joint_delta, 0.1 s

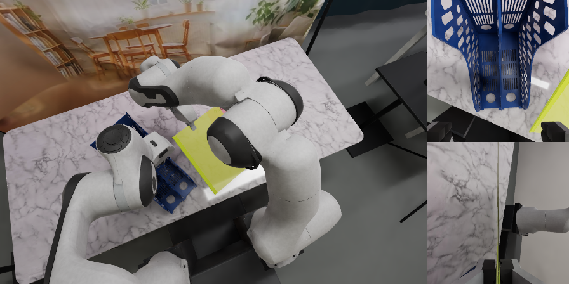R joints 8 32 12 -98 -4 77 140, 447 -78 196, -76 -25 -60, -58 -17 80, 4. L joints -4 -38 -17 -161 -12 123 10, 307 106 296, 0 1 -100, 40 -92 -1, 78. Camera 81 -16 986, 33 -14 -93, -38 -92 0

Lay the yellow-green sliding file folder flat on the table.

R503500495501517520502496 L499501500499494503500500
